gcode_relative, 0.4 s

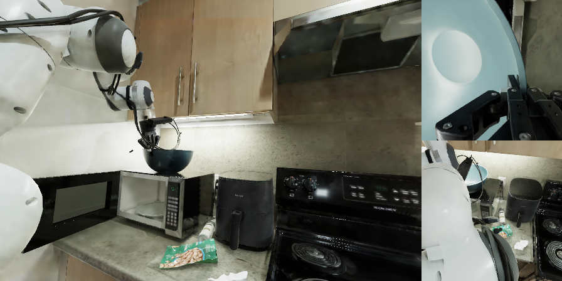R 660 291 385, 29 -2 -96, -96 7 -29, 6. Camera -25 -306 391, 92 38 8, 37 -93 4

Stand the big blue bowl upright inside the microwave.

G91 G1 X-4.2 Y0.9 Z18.7 A-0.3 B-1.0 C0.1 S0.0
